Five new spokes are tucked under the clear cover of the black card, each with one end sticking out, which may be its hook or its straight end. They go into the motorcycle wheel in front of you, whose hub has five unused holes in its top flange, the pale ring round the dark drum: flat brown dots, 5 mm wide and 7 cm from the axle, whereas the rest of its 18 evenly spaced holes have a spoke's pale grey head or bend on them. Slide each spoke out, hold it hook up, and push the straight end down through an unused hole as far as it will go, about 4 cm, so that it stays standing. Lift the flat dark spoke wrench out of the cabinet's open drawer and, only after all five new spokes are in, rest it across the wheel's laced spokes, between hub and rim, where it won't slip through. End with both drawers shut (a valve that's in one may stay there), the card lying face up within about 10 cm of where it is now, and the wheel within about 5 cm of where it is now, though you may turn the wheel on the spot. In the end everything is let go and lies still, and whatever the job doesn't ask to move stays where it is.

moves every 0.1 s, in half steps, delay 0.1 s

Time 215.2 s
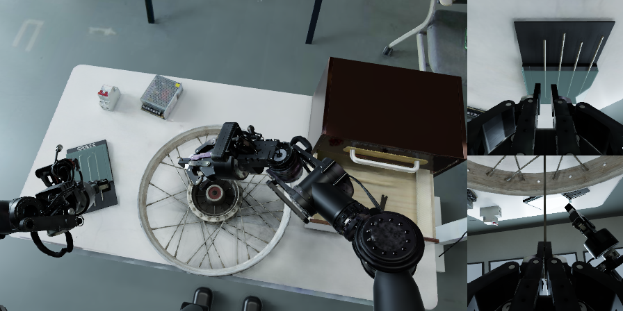C569 R466688319420556520470491405002e554626262 L401722316487587548596499528016e390610270

R498508498
R496510499
R496510499
R496508499
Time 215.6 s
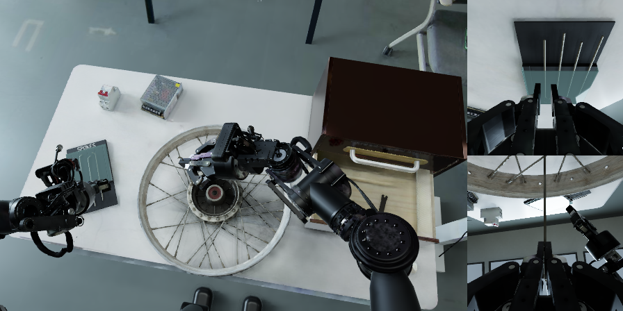C569 R466689319420556520470491405002e553627262 L401722316487587548596499528016e390610270

R496508501
R499510496502500502499
R500500500500500500499
R500500500500500500499
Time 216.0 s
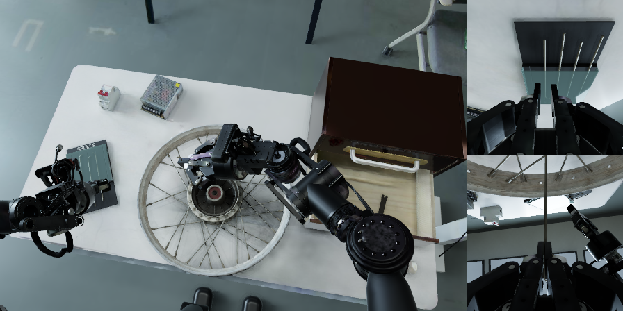C569 R465690320419555521470492405002e552628261 L401722316487587548596499528016e390610270

R498500502
R496500499
hold
hold
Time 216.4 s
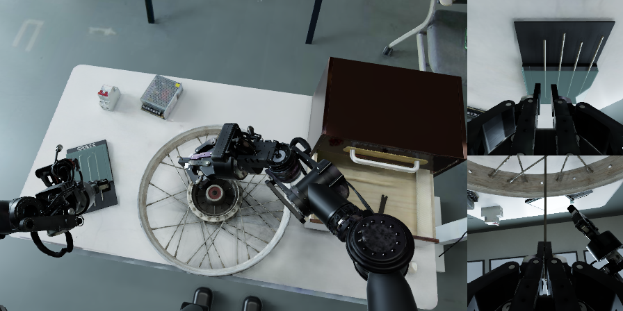C569 R465690320419555521470492405002e553627262 L401722316487587548596499528016e390610270

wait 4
R500482500
R500464500
R501458492498500502499
R499466484
R502488489
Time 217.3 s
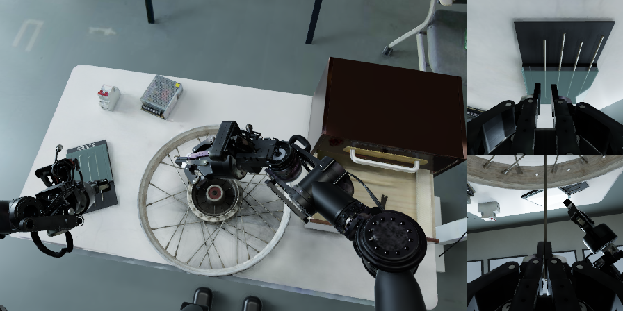C569 R464684317419554520470491405002e555624262 L401722316487587548596499528016e390610270

R504502501
R505512507
R502512502
R500512500
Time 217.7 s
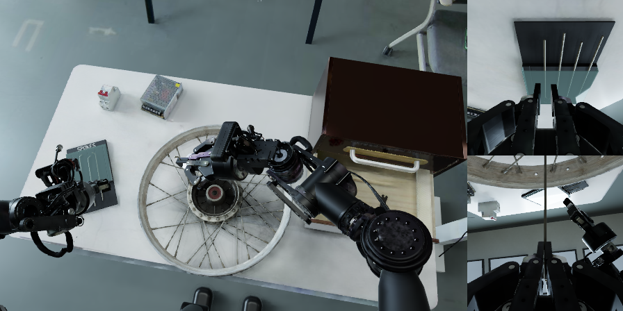C569 R465685318419554521470491405002e556624262 L401722316487587548596499528016e390610270

R500512502
R500510502
R500504500
hold
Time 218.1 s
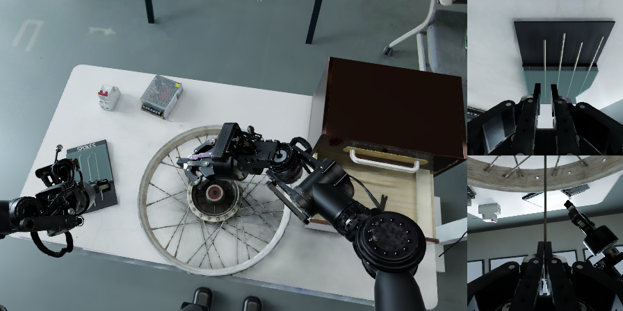C569 R465686318419554521470491405002e555625262 L401722316487587548596499528016e390610270

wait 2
R499502496
R497502494
R500504498
R502506502
